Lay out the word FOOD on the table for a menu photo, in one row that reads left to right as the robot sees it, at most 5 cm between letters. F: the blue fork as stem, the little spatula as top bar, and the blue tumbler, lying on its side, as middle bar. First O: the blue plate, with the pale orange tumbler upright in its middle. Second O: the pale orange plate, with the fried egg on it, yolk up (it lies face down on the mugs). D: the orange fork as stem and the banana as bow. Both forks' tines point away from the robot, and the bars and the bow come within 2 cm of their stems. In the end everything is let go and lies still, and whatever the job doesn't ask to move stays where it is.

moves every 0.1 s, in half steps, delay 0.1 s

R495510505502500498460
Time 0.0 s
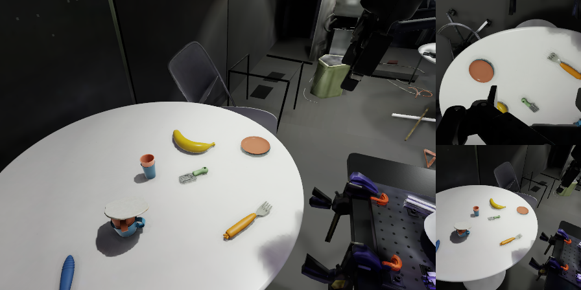C538 R557551359489597520465516408088e675478299

R491520513502500498460
R478550530507500495460
R466576546510502492460
R458604565515502489460
R450622576515504485460
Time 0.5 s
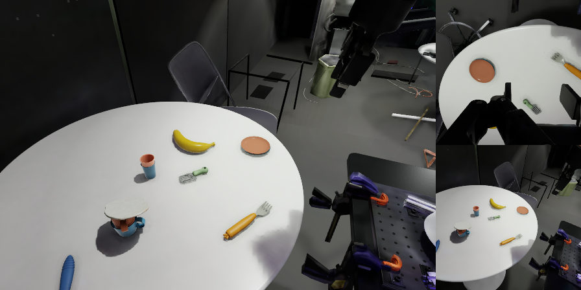C538 R553561364492597524466520408046e664472302

R445630581518504483463
R441634582516504483472
R439634579515504485481
R433632580513502484490
R429630579513502484500
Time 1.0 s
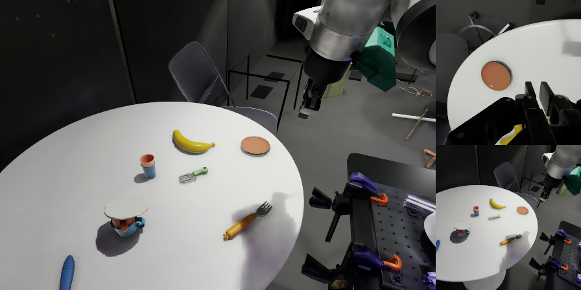C538 R546583377501594535467533412013e638463311

R425632579513502486500
R421636578511504488500
R419638577510504490500
R419640577510504490500
R419640579511504488500
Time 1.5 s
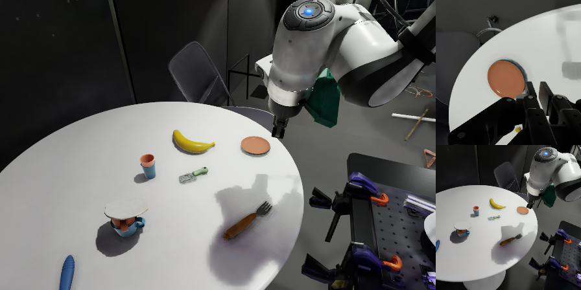C538 R536608391510589544470545416013e606466335

R427632579513506488500
R433622578513506488500
R444594564512504490500
R455570550510502492500
R469536534509502496500
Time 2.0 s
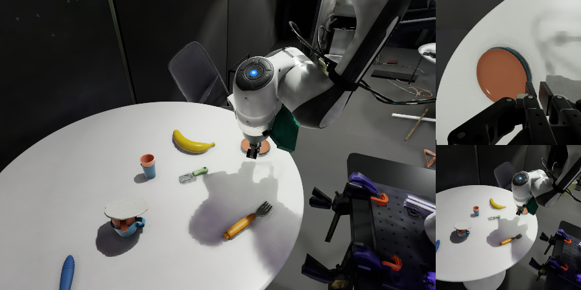C538 R527627401517587547472550418013e589477351

R481514523508500500500
R489498516508500500500
R495492513506500499500
R498490512506500499500
R498492512
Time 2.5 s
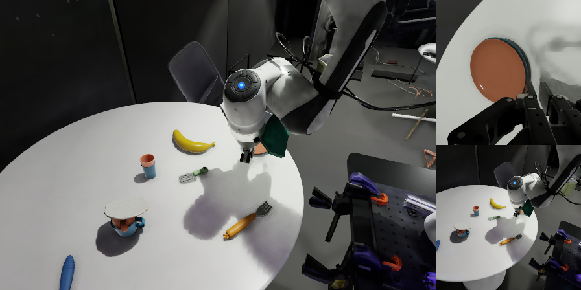C538 R525629402517586548472551419013e584481354

R498492508
R499494504
R502496502
hold
hold
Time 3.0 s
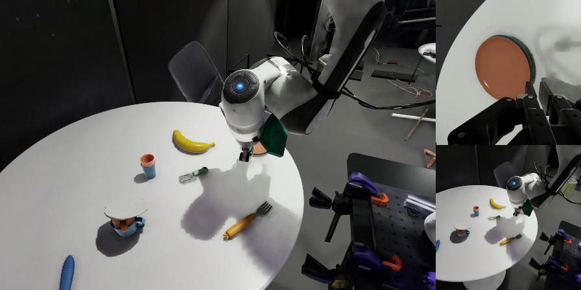C538 R525628404518585550472553420013e584481354

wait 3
R503506505
R506514509
R507522514
R507528514
R504532509
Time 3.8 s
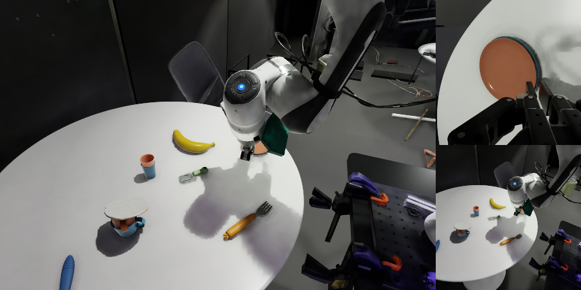C538 R526629406518584551473555421013e584481354

R500532508
R497530505
R493530505
R493532507495500503500
R491530504495500503500
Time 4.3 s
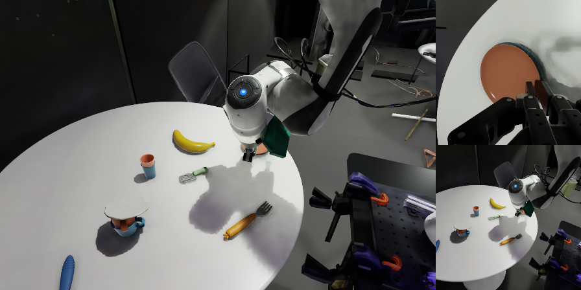C538 R528632408519583552473555421013e583483356

R491526502495500503500
R490522500495500505500
R490518498495500505500
R490516498495500503500
R494514499
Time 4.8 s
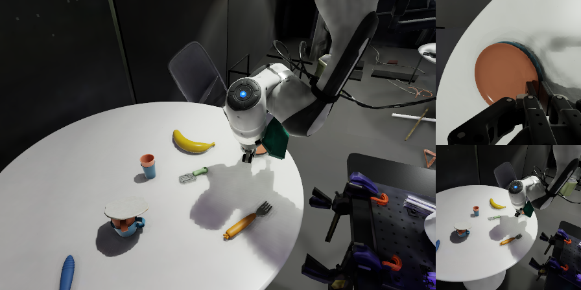C538 R527634408518584551472554421013e582484356

R496510499
R498506500
hold
hold
hold
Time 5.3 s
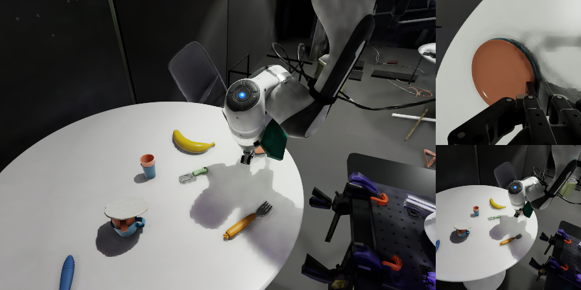C538 R527635408518585550471553420013e581485357

hold
R504502501
R504502503
R504502503
R504502501
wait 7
R502502498500498500488
R502502498500498500488
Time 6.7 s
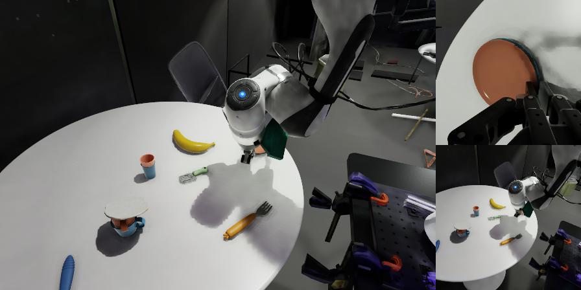C538 R527635409518585550471553420011e581485357

R502502498500500500489
R500500500500500500495
R500500500500500500495
R500500500500500500495
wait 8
R500492500
R500482500
R496464491
R491446484
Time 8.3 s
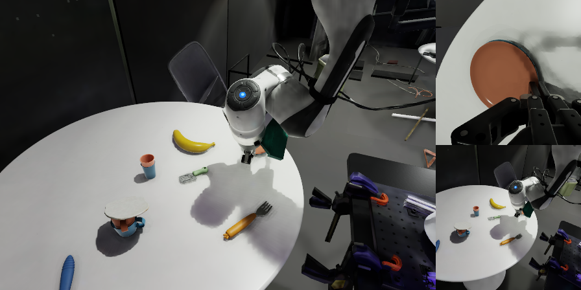C538 R527635409518585550472553420006e582485357

R476440458
R464440434
R465446430504502499495
R467456422507502497495
R465464420507504495495
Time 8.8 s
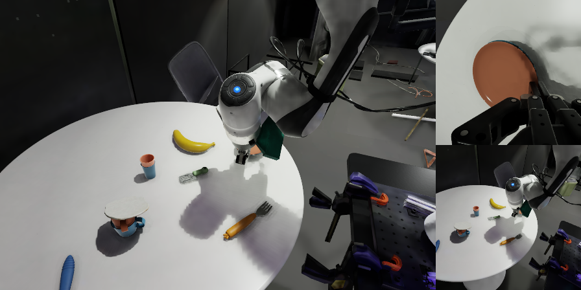C538 R520630399516586549474552419005e581483353

R462470415507506497495
R469472432507506497495
R462472435507506497495
R459474432508508500495
R452476425508508500495
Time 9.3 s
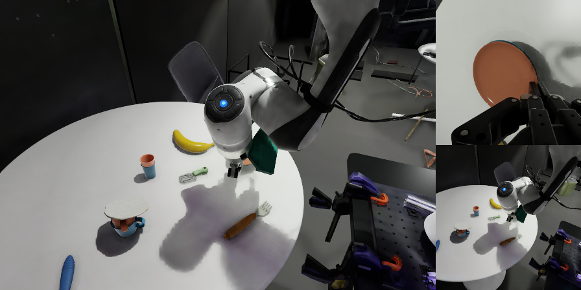C538 R513629385516585551475553419005e578483348

R458480436506508499496
R457484432507508497495
R453488429507508497496
R449490420507510497496
R457490432504508499496
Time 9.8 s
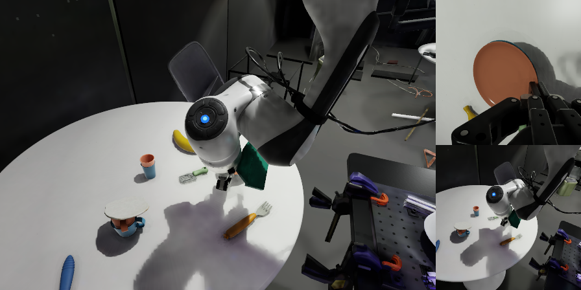C538 R505628373516584553475555420005e574484343

R457494430504508499496
R460496435504508499496
R462496437505510497496
R465496442505510497496
R471502451504510499496
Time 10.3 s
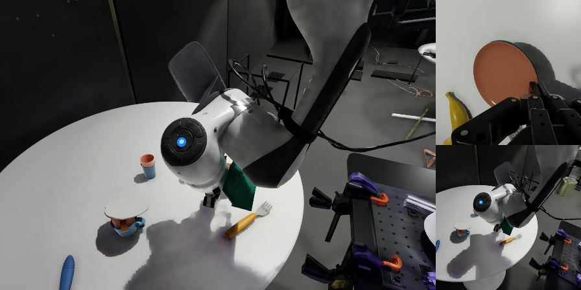C538 R499629362516583553475556421005e569488340

R477508463504508499496
R484510470504508499496
R489508475504508499496
R488504477504508499496
R491496484504508499496
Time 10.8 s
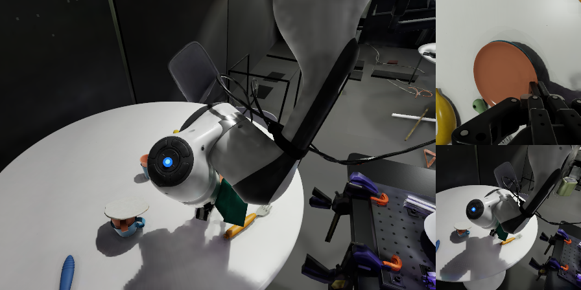C538 R496634358517583553475556421005e566491339

R492496488504508499496
R494498491504508499496
R496502491504508499496
R496500491504508499496
R498500491504506499496
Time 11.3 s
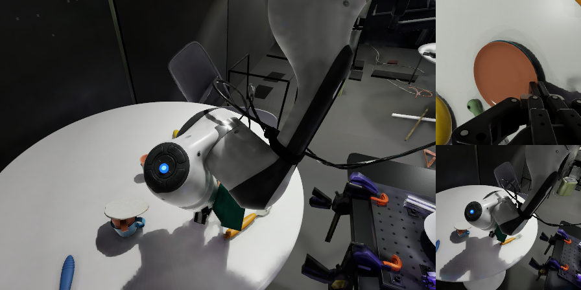C538 R496635358517583553475556421005e565493339

R498500491504506499496
R498500491504506499496
R498500491504506501496
R498498491504506501496
R498498491
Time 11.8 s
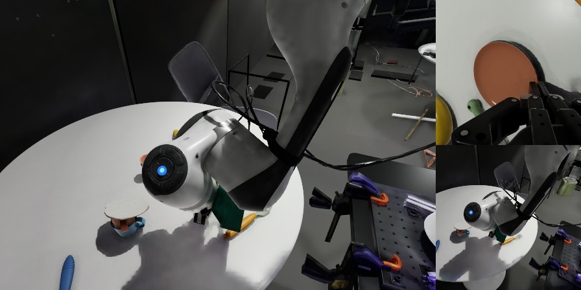C538 R496635358518582554474557422005e564493338

R500498492
R499498494
R501498496
hold
hold
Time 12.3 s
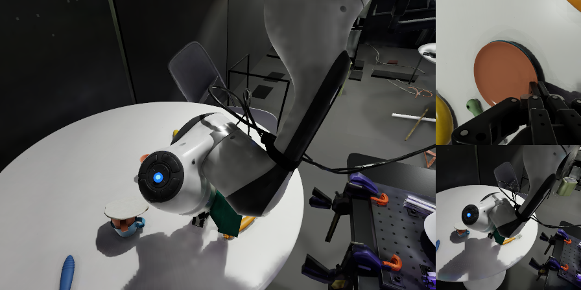C538 R495635357518582554473557423005e564494337

hold
hold
hold
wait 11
R502498500500500498514
R502498500500500498509
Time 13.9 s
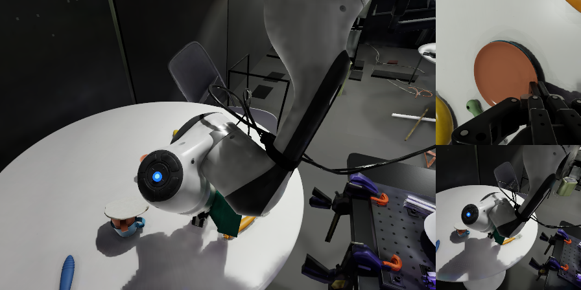C538 R495635357519582554472557423005e564494337

R502498500500500500508
hold
hold
hold
R496498499
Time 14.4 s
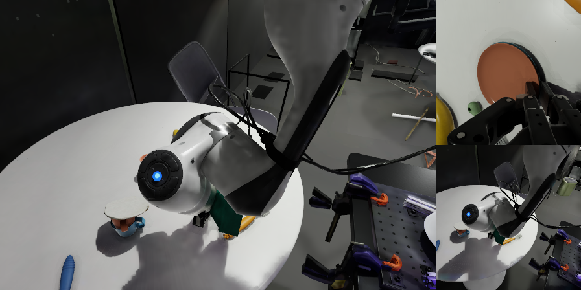C538 R496635357519582554473557423013e564493338

R496498499
R496498499
R496498499
R496498497495498503500
R496498497491498504500
R498498498478500508500
R502498498467500510500
R505498497461500510500
R507496495459500512500
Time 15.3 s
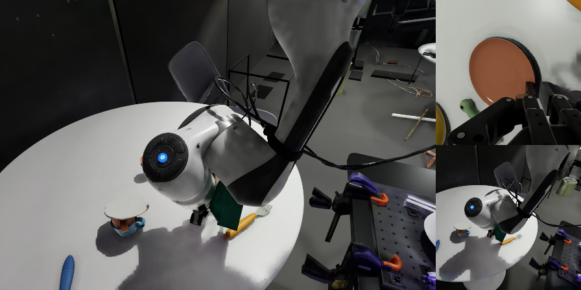C538 R494635356513590541470543415013e567491341

R509496494465500509500
R510494490472500507500
R511496488483500503500
R509496487490500500500
R507496487
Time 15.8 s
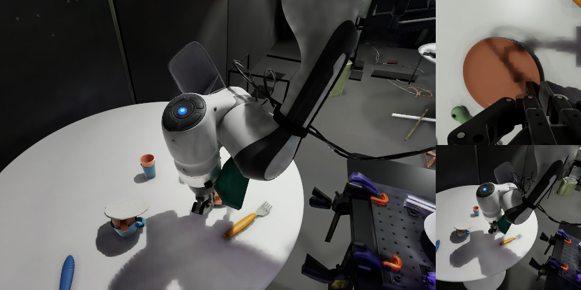C538 R494635356509595529468530410013e571489347

R504496489
R506496493
R505498497
R504498501
hold
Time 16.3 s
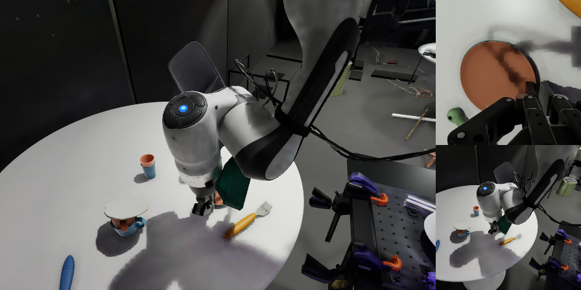C538 R495634355510596527468529410013e572488347

hold
hold
hold
R500498500
R500496500
R500496500
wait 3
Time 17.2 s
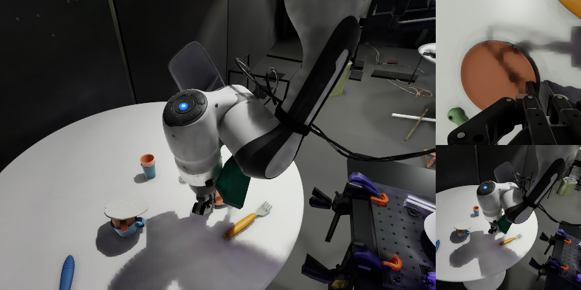C538 R495634355510596527468529410013e572488347

hold
R502498500502500500487
R502498500502500500487
R502498500502500500489
hold
hold
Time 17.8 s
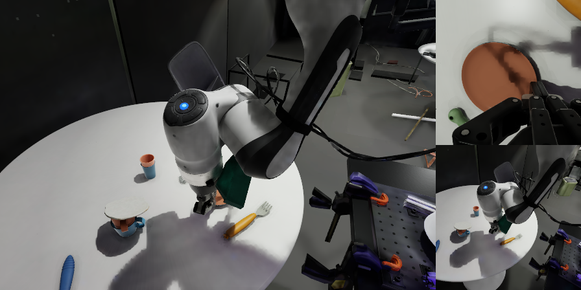C538 R495634355510596527468529410003e572488347

hold
hold
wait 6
R499502504
R499502504
R499502504
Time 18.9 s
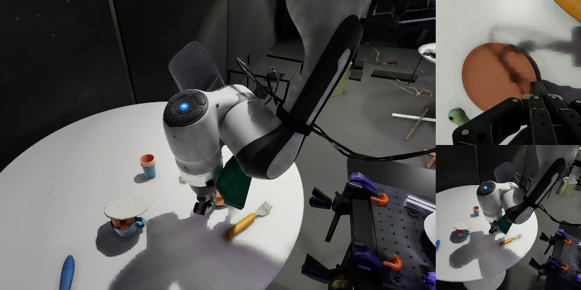C538 R495634355510596528468529410003e572488347

hold
hold
hold
R498494500
R498486500
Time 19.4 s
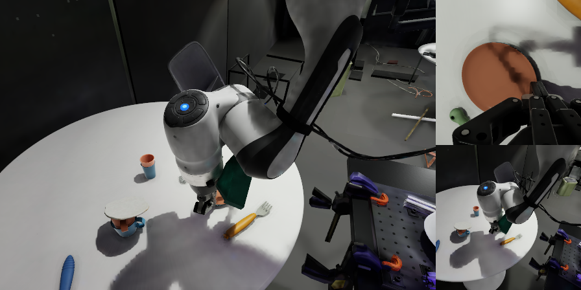C538 R495633356509596528468530410003e573487346

R498466500
R500446500
R508438512
R516436522
R528456544497498495498
R538476565497498495498
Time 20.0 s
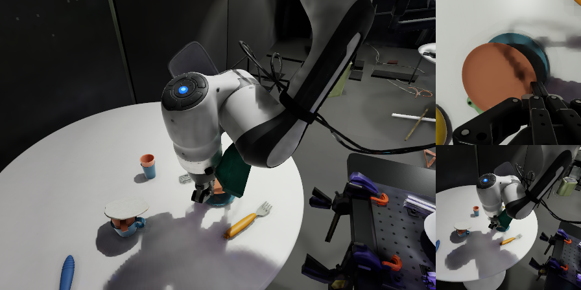C538 R494624360508595531468532411003e576483346

R538494563495500495498
R537506569495500495498
R532514572496498497498
R528516575
R518514551496496501498
